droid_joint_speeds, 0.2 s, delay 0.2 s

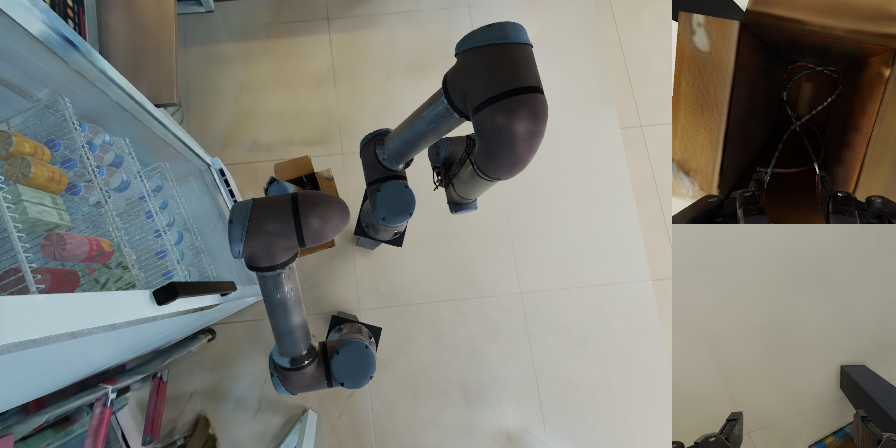R joints -66 -69 153 -165 -86 206, -169 -452 549, 16 0 -99, 2 100 0, 87. L joints 24 -37 118 -182 -96 -18, 321 -250 446, -1 -23 -97, 74 65 -16, 45. Camera 97 23 1778, 4 -15 -99, -97 -26 0

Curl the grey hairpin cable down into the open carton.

[0.00, 0.00, 0.00, 0.00, 0.00, 0.00, 0.00, -0.01, -0.56, -0.06, 0.66, 0.05, 0.00, 0.16]
